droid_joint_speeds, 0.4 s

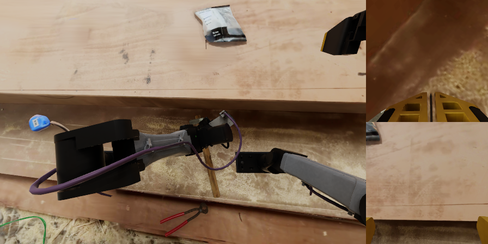R joints -13 78 98 -83 -5 -11, 278 -358 348, 47 -1 -88, 0 -100 1, 93. L joints -77 121 61 5 -15 -20, 146 -135 18, 38 -49 -78, -79 -61 0, 2. Camera 59 -3 616, 17 1 -98, 1 -100 -1

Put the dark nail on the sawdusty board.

[0.00, 0.00, 0.00, 0.00, 0.00, 0.00, 0.00, 0.00, 0.00, 0.00, 0.01, 0.00, 0.00, 1.00]
